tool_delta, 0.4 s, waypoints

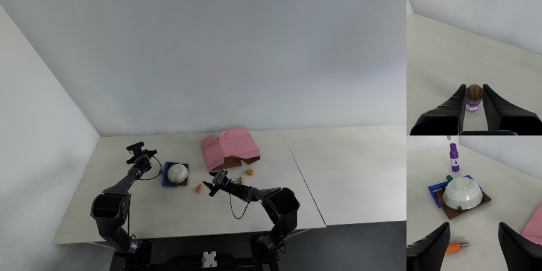R 44 860 395, -76 40 51, 56 -1 83, 60. L -349 817 530, -34 64 69, 89 -1 45, 20. Camera 987, 1 77 64, 100 -2 0

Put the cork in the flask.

R500500500500500500499 L507502513499498499480
